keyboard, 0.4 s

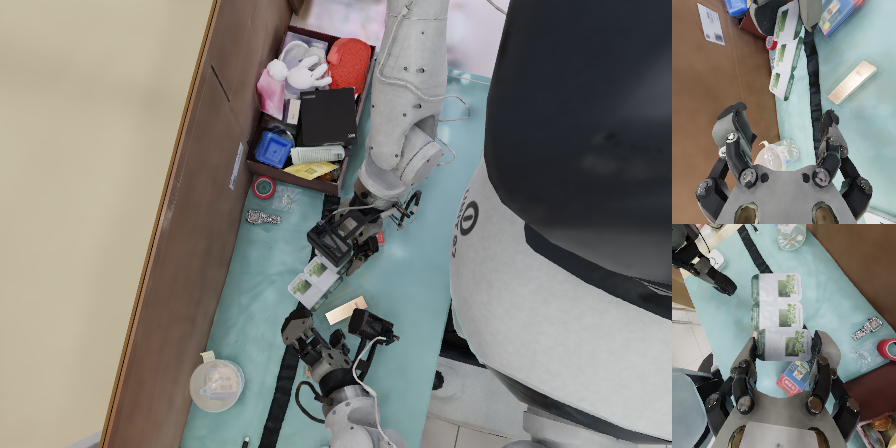R -3 1025 103, -44 66 -62, -71 17 68, 73. L -36 998 -12, -33 60 73, 66 70 -27, 92. Camera 1148, 0 99 16, 100 0 0

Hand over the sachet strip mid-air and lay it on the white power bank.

R> a9 r7 s7 i1 q10 j3 x6 L> a4 r7 s9 k3 q3 l16
